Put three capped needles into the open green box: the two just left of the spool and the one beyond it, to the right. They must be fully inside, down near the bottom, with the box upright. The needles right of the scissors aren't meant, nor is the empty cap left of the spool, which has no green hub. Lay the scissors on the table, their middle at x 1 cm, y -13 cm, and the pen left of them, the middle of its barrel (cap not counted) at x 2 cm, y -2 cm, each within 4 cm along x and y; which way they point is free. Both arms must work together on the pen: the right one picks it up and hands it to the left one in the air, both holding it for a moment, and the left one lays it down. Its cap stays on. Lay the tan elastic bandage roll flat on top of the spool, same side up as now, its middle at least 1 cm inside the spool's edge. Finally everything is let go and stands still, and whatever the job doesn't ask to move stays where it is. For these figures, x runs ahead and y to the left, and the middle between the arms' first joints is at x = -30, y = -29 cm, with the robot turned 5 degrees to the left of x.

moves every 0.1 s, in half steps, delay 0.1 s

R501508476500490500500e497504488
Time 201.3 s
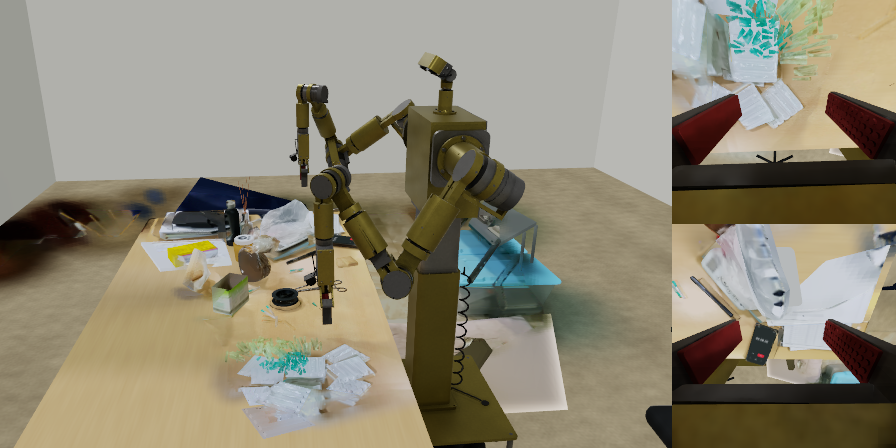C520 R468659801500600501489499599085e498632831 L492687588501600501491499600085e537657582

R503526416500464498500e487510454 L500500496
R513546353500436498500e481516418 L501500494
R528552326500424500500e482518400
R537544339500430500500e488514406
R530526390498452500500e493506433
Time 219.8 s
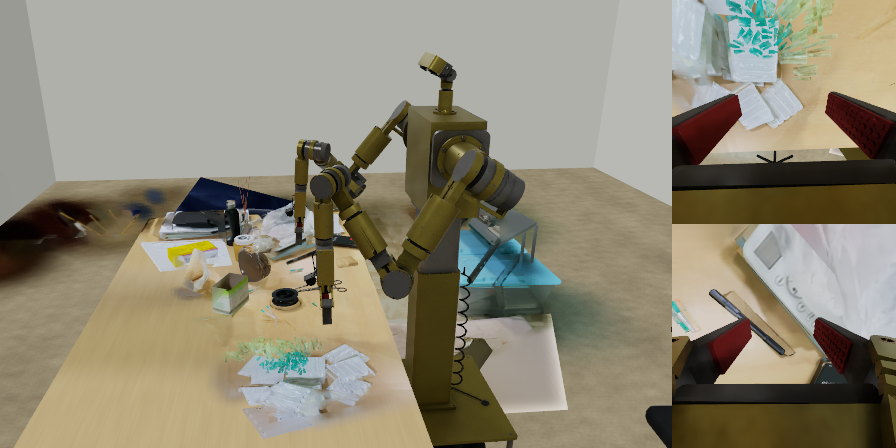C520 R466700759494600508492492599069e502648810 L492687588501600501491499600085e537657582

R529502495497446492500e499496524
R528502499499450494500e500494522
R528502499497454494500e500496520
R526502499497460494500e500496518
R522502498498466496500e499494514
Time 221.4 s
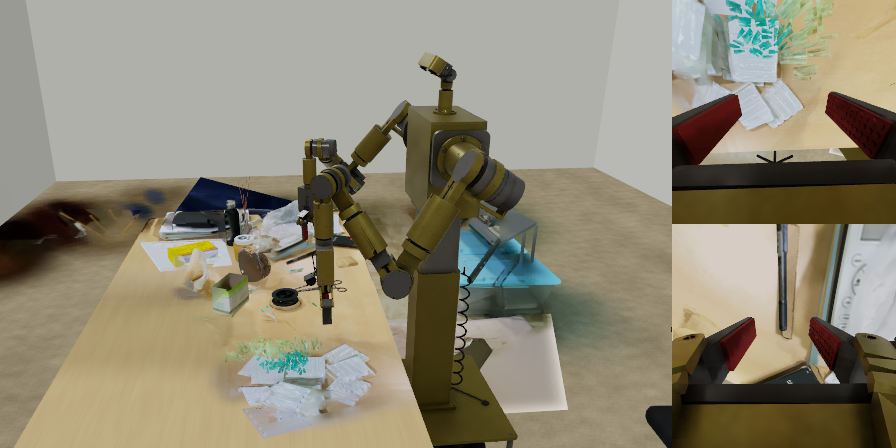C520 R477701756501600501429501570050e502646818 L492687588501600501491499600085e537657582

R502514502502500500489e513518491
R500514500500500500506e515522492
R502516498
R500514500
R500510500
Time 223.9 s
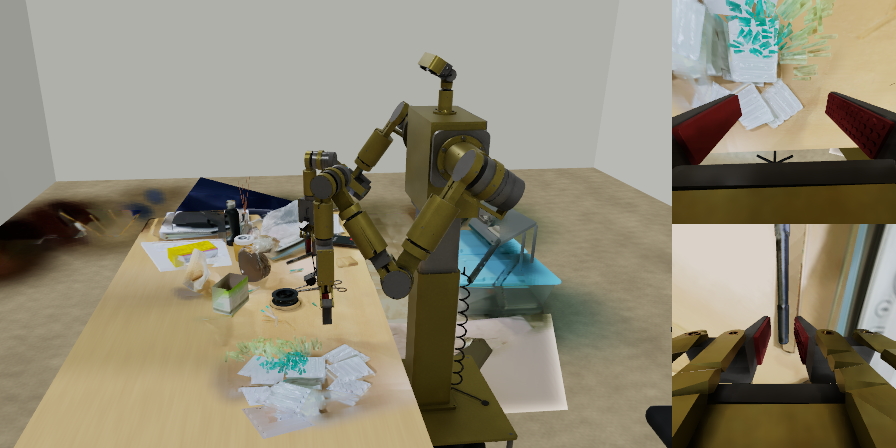C520 R477711756501600501429500570027e507653817 L492687588501600501491499600085e537657582

hold
hold
R500502500500500500483
R502502500500500500483
R500502500500500500488
hold
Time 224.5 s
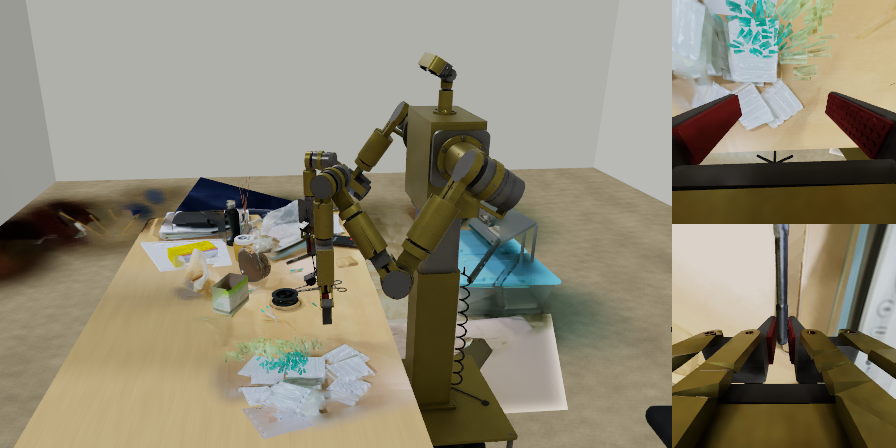C520 R477711756501600501429500570012e507653817 L492687588501600501491499600085e537657582

hold
hold
R502488500
R502478498
R501476490490512495500
R504476484481524492500
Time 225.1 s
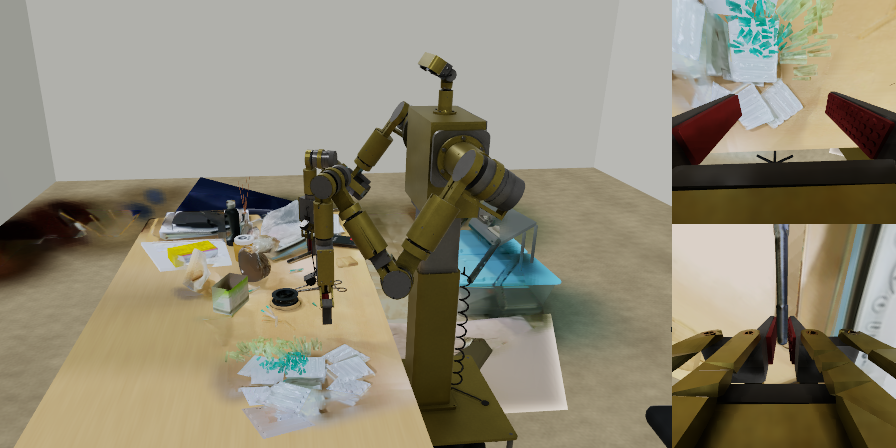C520 R477709756502600500430501571012e506653817 L492687588501600501491499600085e537657582

R503488490486516495500
hold
hold
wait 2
R502500484498502500500e499500492
R508498441490512499500e499504472
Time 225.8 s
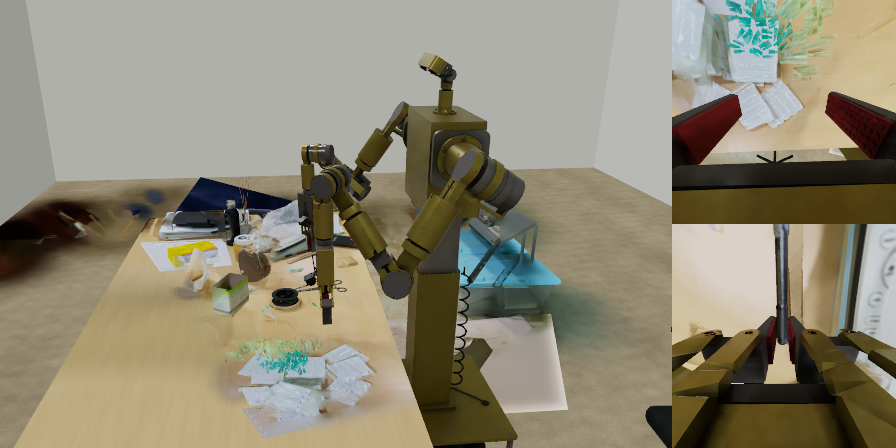C520 R478707754505600492437509577012e508654817 L492687588501600501491499600085e537657582

R520492387482522496500e501510450
R532484345475528493500e504512428
R541472319471534489500e507512418
R550460312469534485500e509506412
R555448319470532483500e511504417
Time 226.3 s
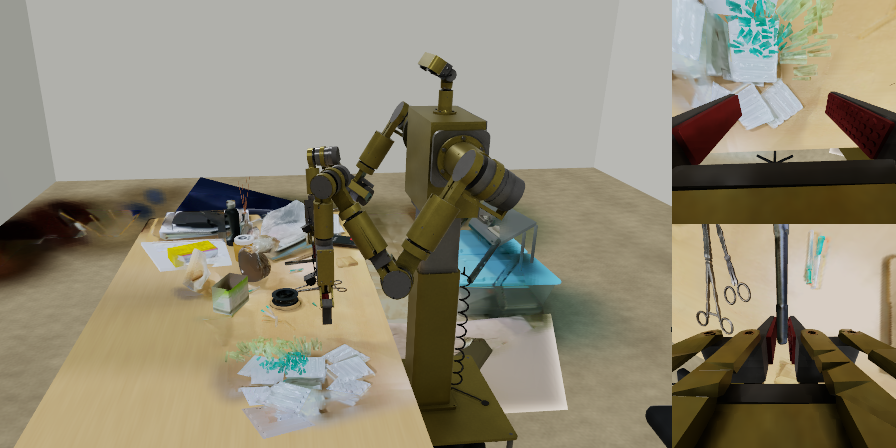C520 R486701712507594467464533587012e509656800 L492687588501600501491499600085e537657582

R557444341474528481500e512500423
R547450378479520486500e512498441
R530468427487512491500e508500465
R513488475496504496500e503500488
R503498494
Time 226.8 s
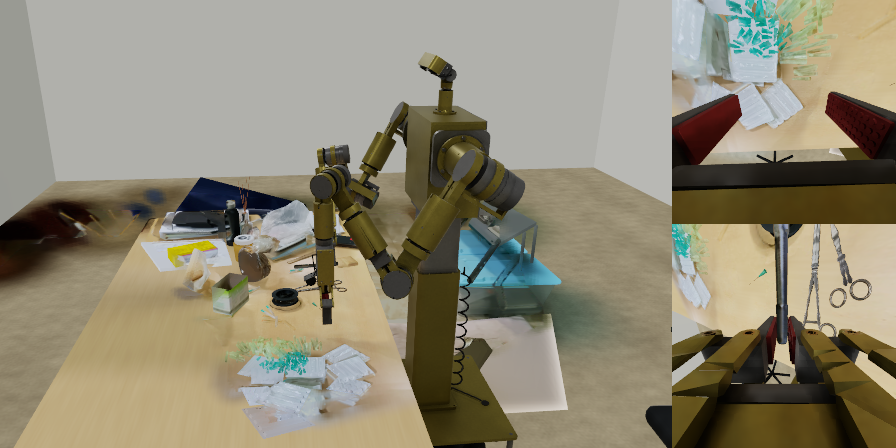C520 R496691685510587451484550585012e511656786 L492687588501600501491499600085e537657582

hold
hold
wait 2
L494508523504500502500e501506510
L473528588512498505500e502516540
L457546664523498506500e504528575
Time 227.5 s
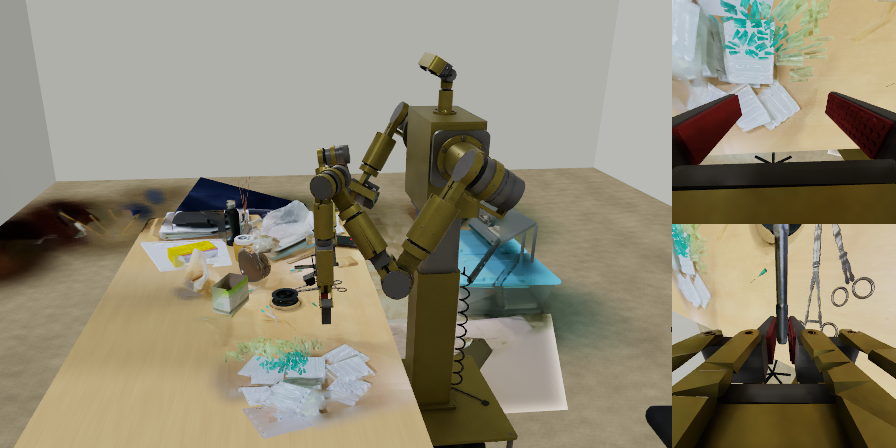C520 R496691685510587452484549585012e511656786 L490688593500600503490497599085e537658585

L455550735533498508500e509534604
L465534776539494508500e516530616
L481510794546494507500e523524623
L498484771544496505500e524514613
L509470718536496500500e521506591
